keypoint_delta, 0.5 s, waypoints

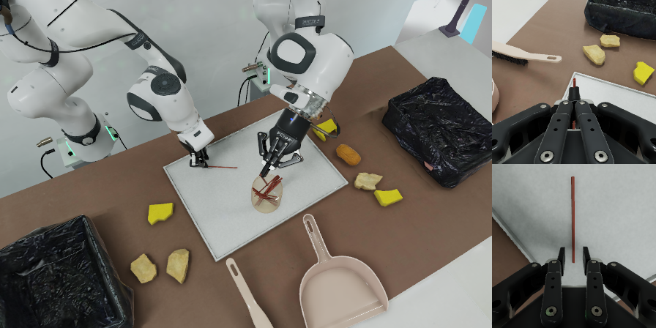R -129 922 572, 18 98 -1, -6 0 -100, 27. L 49 721 416, -49 63 -60, -78 -1 63, 2. Camera 961, 0 85 52, 100 0 0

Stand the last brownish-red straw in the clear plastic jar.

R501518500498500496498500504 L515571511503498495497498501
